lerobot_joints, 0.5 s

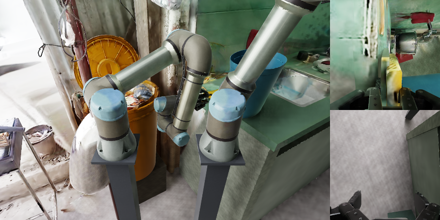R joints -25 -71 72 -95 -87 -44, -132 -849 314, 3 -8 -100, 94 34 0, 87. L joints 31 -20 125 -280 -97 91, 377 -236 20, 40 -91 -9, 3 -8 100, 26. Camera -565 2 576, 83 1 -56, 1 -100 0
{"right_j1.pos": -24.6, "right_j2.pos": -71.2, "right_j3.pos": 72.2, "right_j4.pos": -95.2, "right_j5.pos": -86.8, "right_j6.pos": -43.6, "right_grip.pos": 99, "left_j1.pos": 30.9, "left_j2.pos": -20.1, "left_j3.pos": 125.2, "left_j4.pos": -279.9, "left_j5.pos": -97.0, "left_j6.pos": 91.3, "left_grip.pos": 30}

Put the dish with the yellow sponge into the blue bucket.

{"right_j1.pos": -24.6, "right_j2.pos": -71.2, "right_j3.pos": 72.2, "right_j4.pos": -95.2, "right_j5.pos": -86.8, "right_j6.pos": -43.6, "right_grip.pos": 100, "left_j1.pos": 32.3, "left_j2.pos": -24.3, "left_j3.pos": 127.5, "left_j4.pos": -277.9, "left_j5.pos": -98.6, "left_j6.pos": 91.6, "left_grip.pos": 0}
